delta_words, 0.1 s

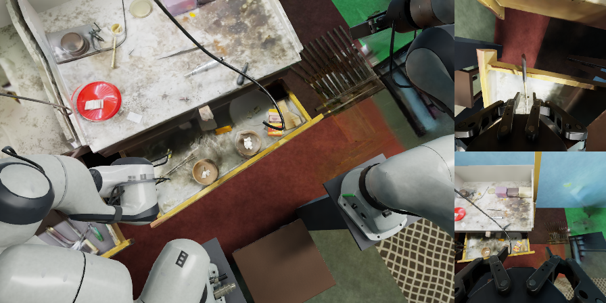R 325 637 470, -19 89 42, 90 -2 44, 88. L -282 1147 186, 17 97 16, -70 0 72, 34. Camera 1021, 0 97 25, 100 0 0

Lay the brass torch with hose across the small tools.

L right 5 down 15 ccw 1 close 1
